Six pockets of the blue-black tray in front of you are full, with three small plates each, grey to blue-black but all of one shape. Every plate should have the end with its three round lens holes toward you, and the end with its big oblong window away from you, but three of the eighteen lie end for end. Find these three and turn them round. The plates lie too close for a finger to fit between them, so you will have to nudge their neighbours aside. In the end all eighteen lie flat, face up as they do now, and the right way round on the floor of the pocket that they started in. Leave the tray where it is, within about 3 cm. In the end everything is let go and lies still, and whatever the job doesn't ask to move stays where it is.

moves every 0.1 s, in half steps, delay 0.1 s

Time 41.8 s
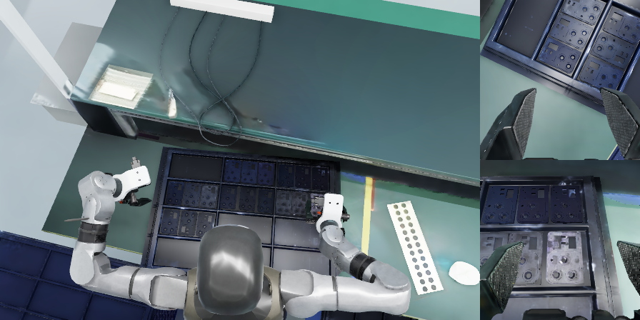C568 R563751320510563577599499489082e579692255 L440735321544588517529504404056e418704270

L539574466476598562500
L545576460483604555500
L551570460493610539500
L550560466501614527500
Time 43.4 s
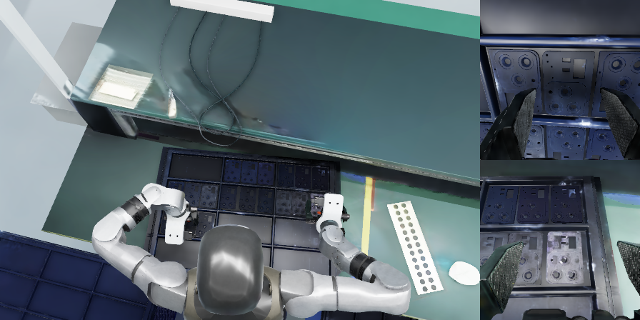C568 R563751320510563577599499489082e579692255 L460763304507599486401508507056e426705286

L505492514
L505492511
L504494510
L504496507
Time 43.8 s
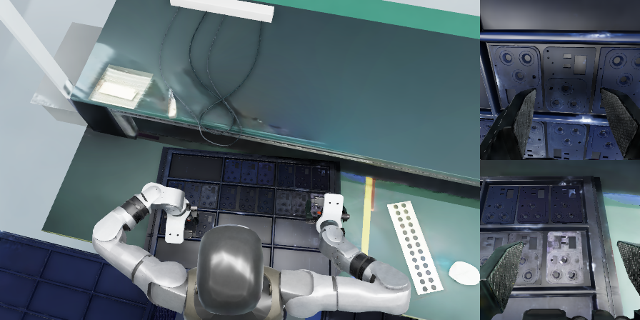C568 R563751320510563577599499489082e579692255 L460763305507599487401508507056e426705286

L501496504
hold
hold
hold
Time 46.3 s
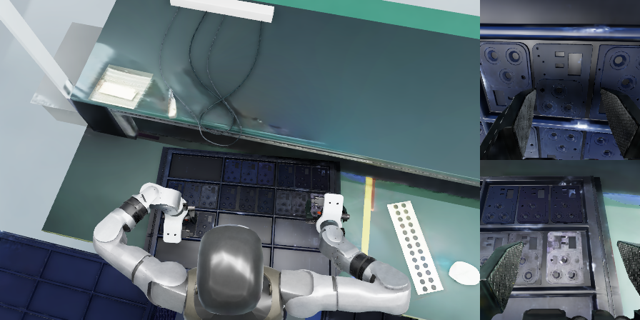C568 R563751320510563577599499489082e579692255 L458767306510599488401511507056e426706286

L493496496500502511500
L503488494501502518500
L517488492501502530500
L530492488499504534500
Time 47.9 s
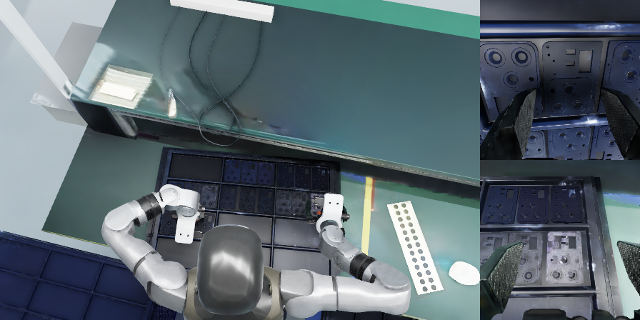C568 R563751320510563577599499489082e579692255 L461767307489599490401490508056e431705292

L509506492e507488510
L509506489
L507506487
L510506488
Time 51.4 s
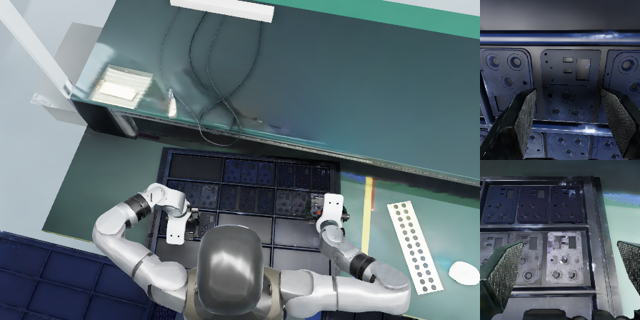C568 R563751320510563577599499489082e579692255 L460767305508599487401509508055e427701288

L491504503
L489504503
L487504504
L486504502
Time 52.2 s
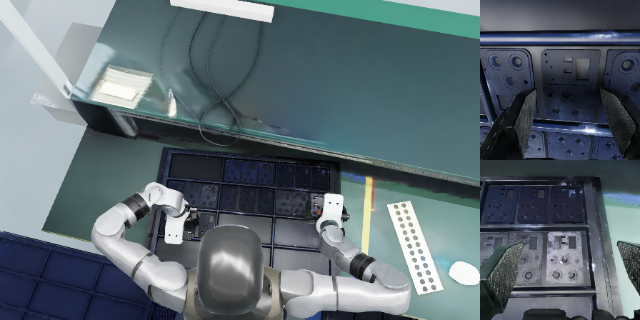C568 R563751320510563577599499489082e579692255 L460767305511598486401512509055e427701288

L479506504503496506500
L477506502501496507500
L479506501500498506500
L479508501500498506500
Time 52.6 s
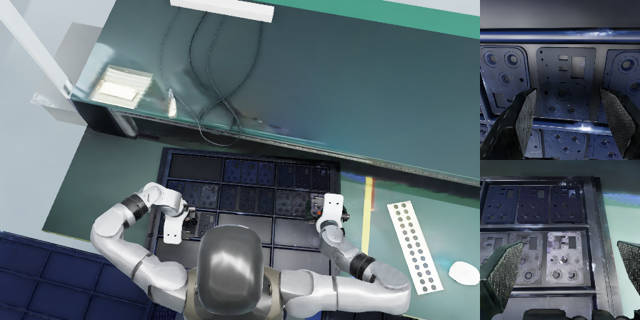C568 R563751320510563577599499489082e579692255 L459767306511599487401513508055e426701287

L479508501500496506500
L479508501501496507500
L479508501500496508500
L479508501500496508500
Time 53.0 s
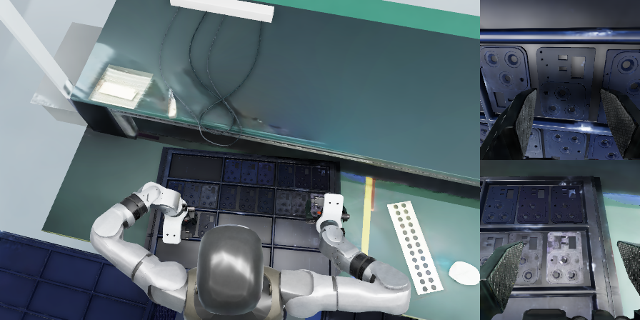C568 R563751320510563577599499489082e579692255 L459767306513598487401514509055e426701287

L479508501500496508500
L479508501501498510500
L479508501501498510500
L479508501501498510500
L489496500502498517500
L499486499502498526500
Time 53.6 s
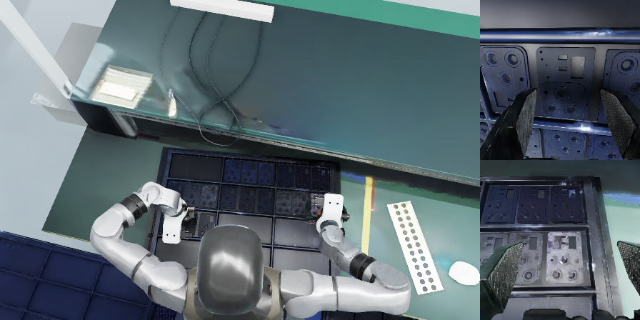C568 R563751320510563577599499489082e579692255 L459767306512598487401513509055e427701288

L510486496499498523500
L533488491497500508500
L517500495
L510506496
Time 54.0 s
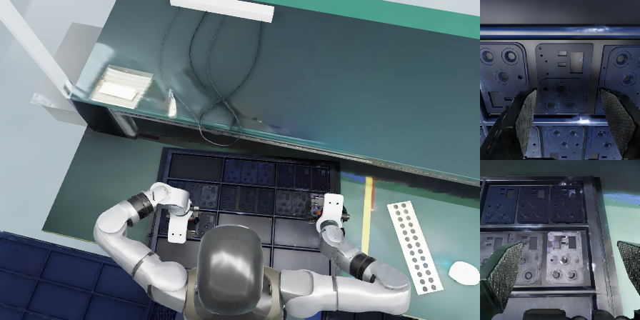C568 R563751320510563577599499489082e579692255 L459765306499599489400500508055e428701290

L504504499
hold
hold
hold
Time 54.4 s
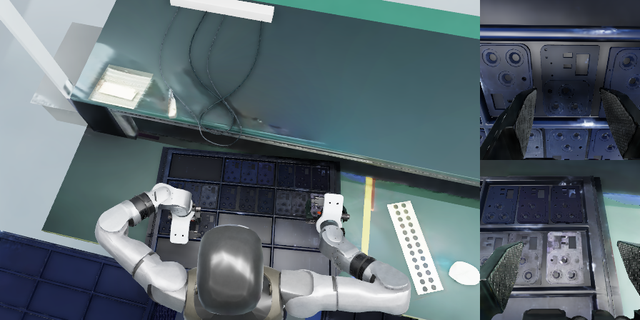C568 R563751320510563577599499489082e579692255 L460766306499599488400500507055e429701290

L500504497
L500508497
L499512499
L500512500
L499508501
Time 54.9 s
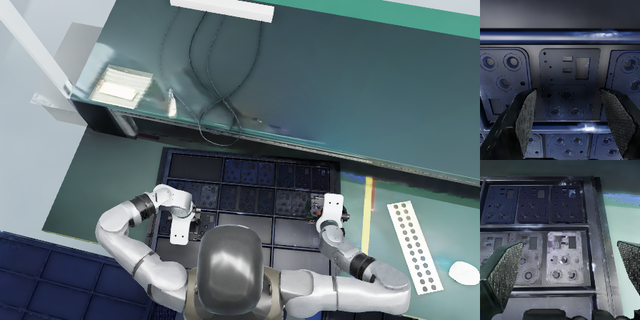C568 R563751320510563577599499489082e579692255 L460767305499599488400499508055e429702290

L499504501
hold
hold
hold
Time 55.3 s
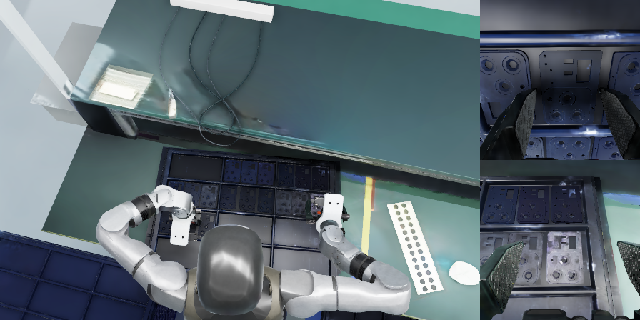C568 R563751320510563577599499489082e579692255 L460768305499599488400500508055e429702290

hold
L500502500
hold
L500502500501500501487
L500502500500500500487
L499502499501500501493
L497502500500500503493
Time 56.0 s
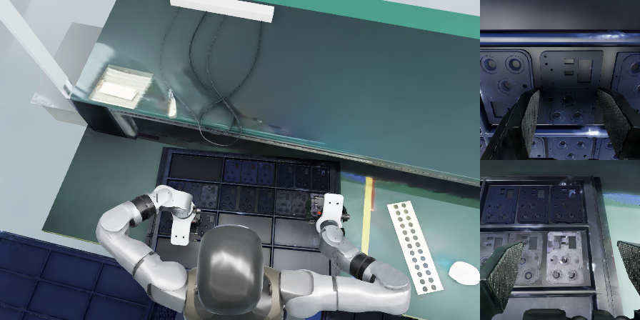C568 R563751320510563577599499489082e579692255 L461768305500599488400501508049e429702290

L497502500500500503493
L496502501500500503504
L499494499
L499486499500500500490
L497470500500500500504
L501458499
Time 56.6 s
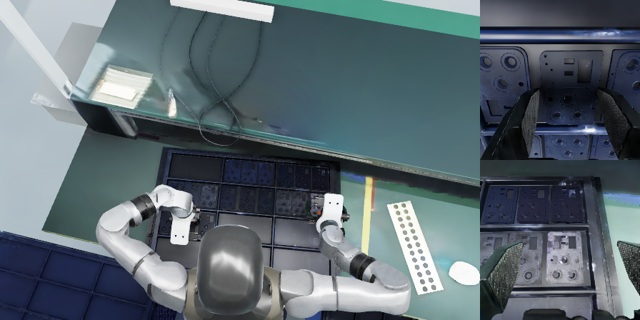C568 R563751320510563577599499489082e579692255 L460767306498599489400499507049e428701290

L503452497506484489500
L504452496513468476500
L506460497519438459500
L511472497523420445500
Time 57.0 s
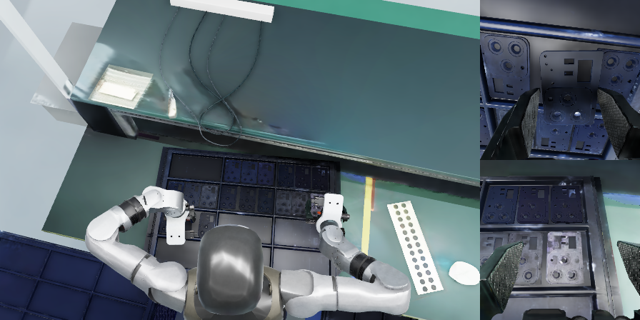C568 R563751320510563577599499489082e579692255 L458760305510599496401509487049e423696281

L513480502521408438500
L515484507517408437500
L515480510507406435490
L508478506497404433490
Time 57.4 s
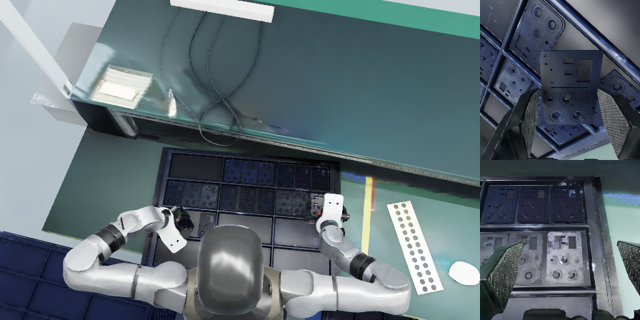C568 R563751320510563577599499489082e579692255 L459758304537591518427541445049e419690267

L508476503489402433504
L507478502483402433500
L506482503476402434500
L501488501472400436500
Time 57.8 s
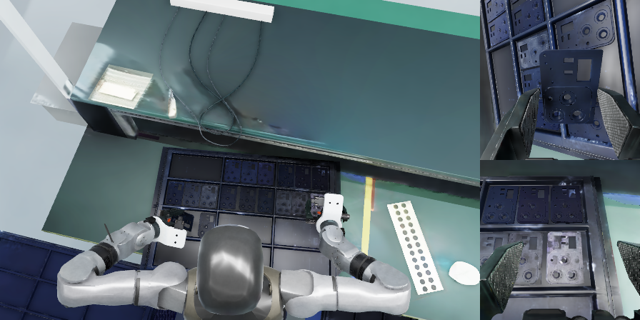C568 R563751320510563577599499489082e579692255 L461754305553574541490554416049e419686260

L503492500470398437490
L501498499470398440504
L501508499473396443500
L503516497476394446500
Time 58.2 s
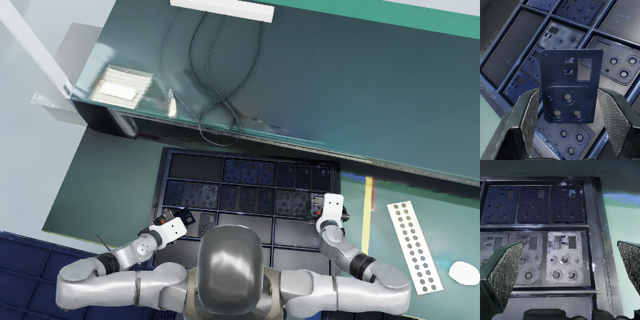C568 R563751320510563577599499489082e579692255 L462752307547562563557533425049e419687259

L504520496483394450490
L499522496490394457490
L496514496497418470504e499600520
L490506496501440480500e504578499
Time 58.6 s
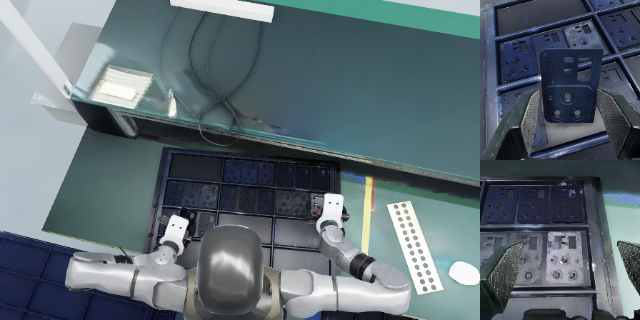C568 R563751320510563577599499489082e579692255 L464757307520558579596505472049e418699267

L490488510507468493500
L504478516511490495500
L500490503
L504494499
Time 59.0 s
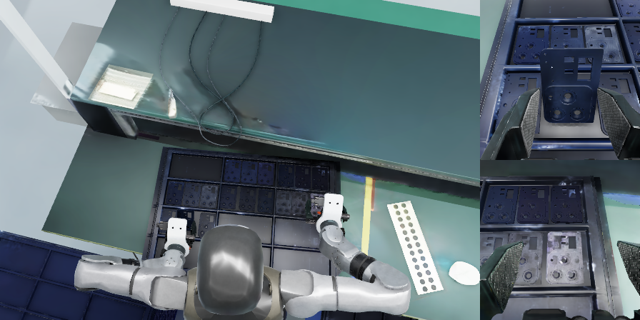C568 R563751320510563577599499489082e579692255 L463756308507556583600500492049e418708267

L504496496
L504496496
L504496496
L503498497
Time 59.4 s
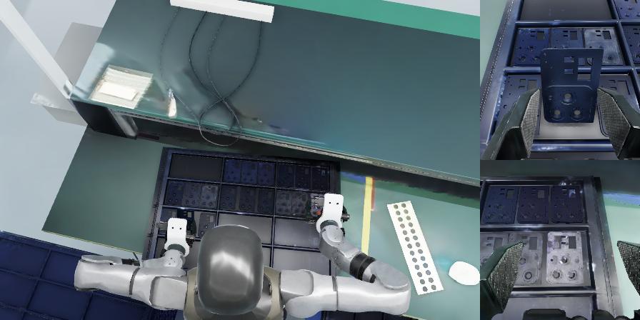C568 R563751320510563577599499489082e579692255 L463756308507556583600500492049e418708267

hold
hold
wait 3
L501508499
L501516499
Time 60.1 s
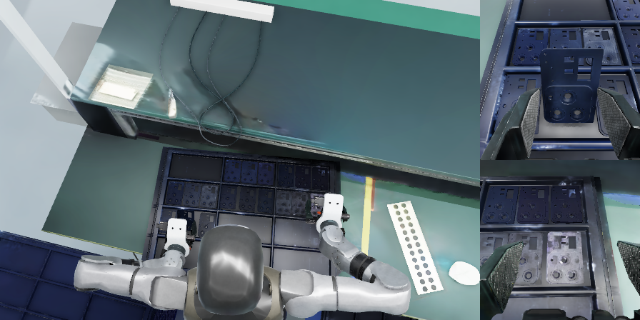C568 R563751320510563577599499489082e579692255 L463756308507556583600499492049e418708267

L500520500500500500509
L499522501
L499524501
L501526501
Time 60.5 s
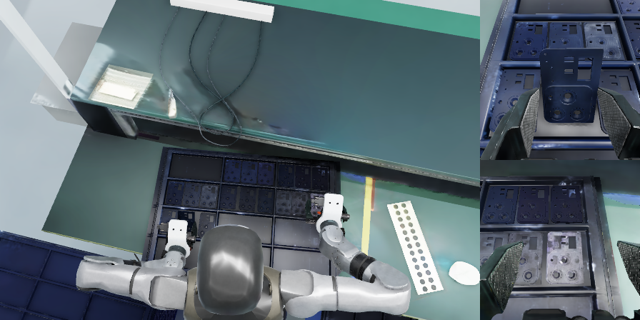C568 R563751320510563577599499489082e579692255 L463759307507556583600499492049e419710267

L499526501
L499528499
L497530497
L499526499
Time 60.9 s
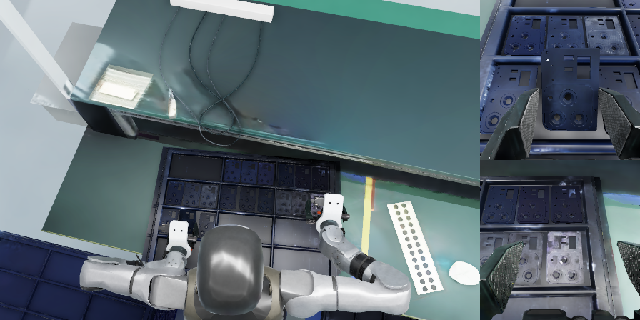C568 R563751320510563577599499489082e579692255 L463763308507555583600499492050e419713267

L499520499
L497516497
L497514497
L500510497
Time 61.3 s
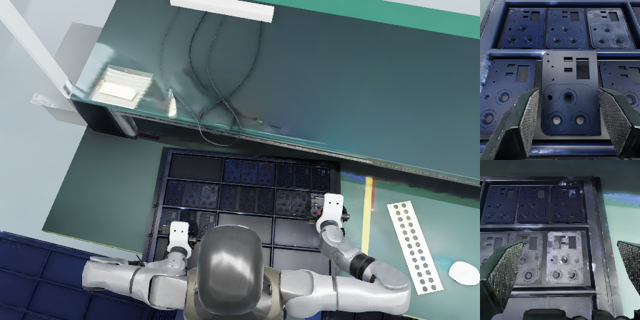C568 R563751320510563577599499489082e579692255 L463765308507555583600499492050e420715267

L501508499499500501514
L501506499499500501505
L500504500
L499504499
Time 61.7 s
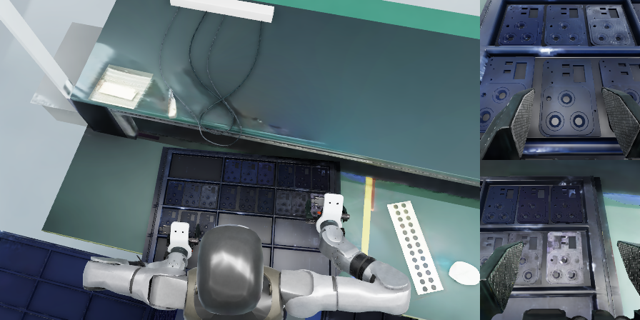C568 R563751320510563577599499489082e579692255 L464766307508556583600499492057e420715267

L499504499
hold
hold
L500490500
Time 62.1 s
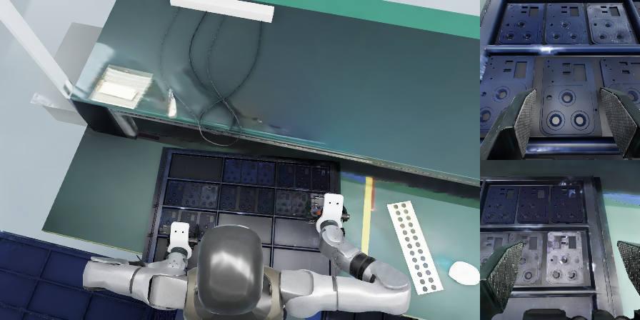C568 R563751320510563577599499489082e579692255 L463766307507556583600499492055e420715267

L500478500
L500450500507500499521
L500432500517500498521
L506422500521502496518
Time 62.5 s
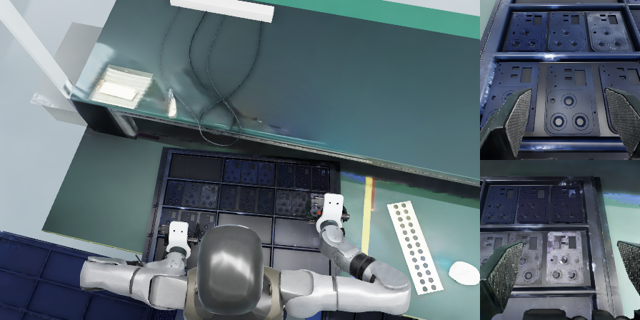C568 R563751320510563577599499489082e579692255 L463761307507554584600500492069e419712266

L507422502521502496508
L506448500513500496500
L504474499506500497500
L503492500
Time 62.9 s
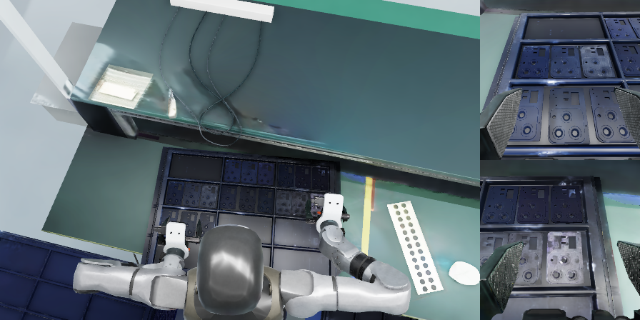C568 R563751320510563577599499489082e579692255 L463751308508545589600500491082e418708265

L501496499
hold
hold
hold
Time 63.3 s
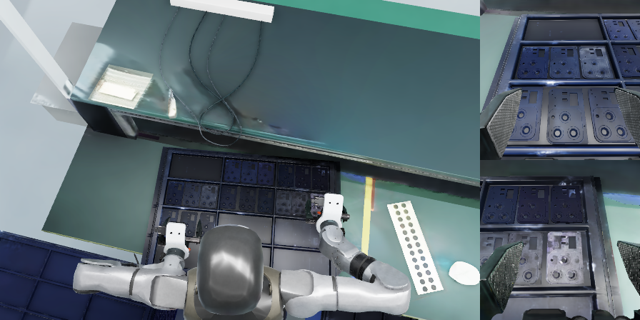C568 R563751320510563577599499489082e579692255 L463750307508545589600499492082e418708265

hold
hold
hold
hold
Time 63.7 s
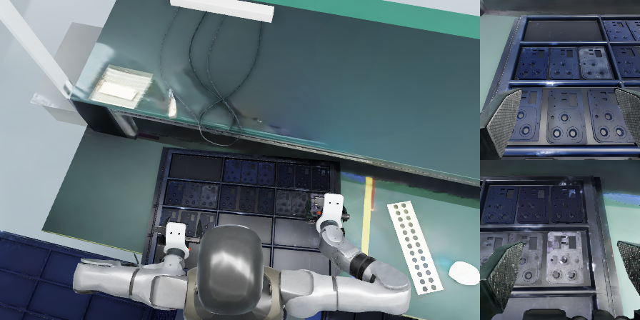C568 R563751320510563577599499489082e579692255 L463750307508545589600499491082e418708265

hold
hold
hold
hold
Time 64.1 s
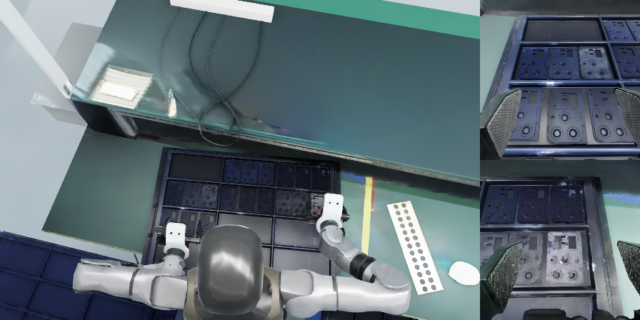C568 R563751320510563577599499489082e579692255 L463750307508545589600499491082e418708265

hold
hold
hold
hold
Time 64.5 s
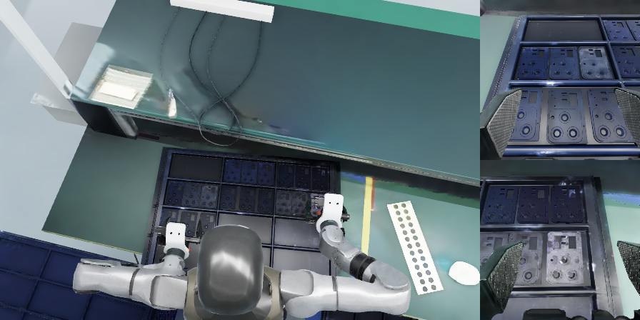C568 R563751320510563577599499489082e579692255 L463750307508545589600499491082e418708265

done
